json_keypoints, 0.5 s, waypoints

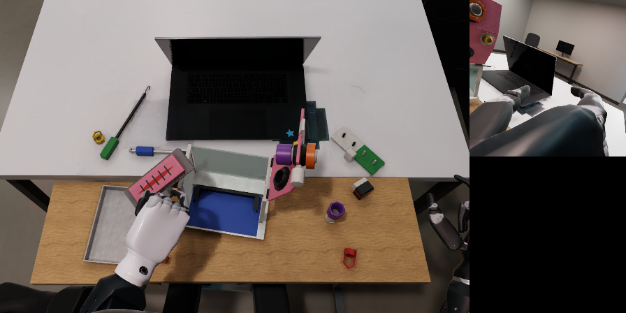R 443 -370 229, 78 63 7, 57 -75 33, 49, tips 11 86 165, 12 154 178, -5 101 117, -19 108 113, -38 117 110. L 389 131 207, 79 24 -57, 53 -74 42, 22, tips 11 104 158, 11 152 161, 26 112 111, 34 109 111, 57 108 108. Camera 133 -19 880, 47 4 -88, 9 -100 0
{"right": {"points": [349.8, -444.7, 220.7, 423.1, -343.6, 217.9, 462.9, -395.6, 240.9], "thumb": [10.7, 85.6, 164.7], "index": [11.8, 153.8, 178.3], "middle": [-4.9, 100.6, 117.4], "ring": [-19.4, 108.5, 113.2], "little": [-38.3, 117.2, 110.4]}, "left": {"points": [294.4, 102.1, 275.2, 399.7, 115.5, 215.5, 377.7, 146.2, 198.0], "thumb": [10.6, 104.3, 157.7], "index": [11.4, 152.4, 161.1], "middle": [25.8, 112.1, 110.9], "ring": [34.2, 109.0, 110.9], "little": [57.4, 107.9, 107.6]}}

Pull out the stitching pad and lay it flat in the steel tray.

{"right": {"points": [350.0, -444.8, 220.2, 423.5, -344.0, 217.9, 462.6, -395.1, 240.5], "thumb": [10.7, 85.5, 164.7], "index": [11.9, 154.2, 178.3]}, "left": {"points": [330.3, 137.0, 272.8, 416.5, 180.8, 201.1, 401.6, 190.0, 191.5], "index": [11.4, 152.3, 161.0]}}
